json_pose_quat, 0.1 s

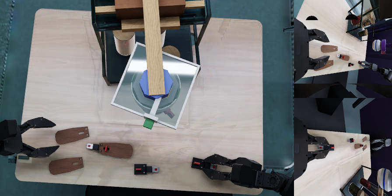R 199 -139 19, 12 66 -74, 99 -16 2, 20. L 260 351 59, 18 -69 -70, -97 -26 1, 64. Camera 167 53 1206, 20 1 -98, 6 -100 0
{"right": {"position": [0.199, -0.139, 0.019], "rotation": [0.227, -0.708, -0.608, -0.278], "gripper": 0.020}, "left": {"position": [0.260, 0.351, 0.059], "rotation": [0.240, 0.732, -0.559, 0.307], "gripper": 0.064}}

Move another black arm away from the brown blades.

{"right": {"position": [0.199, -0.139, 0.020], "rotation": [0.226, -0.710, -0.608, -0.275], "gripper": 0.004}, "left": {"rotation": [0.240, 0.733, -0.558, 0.306]}}
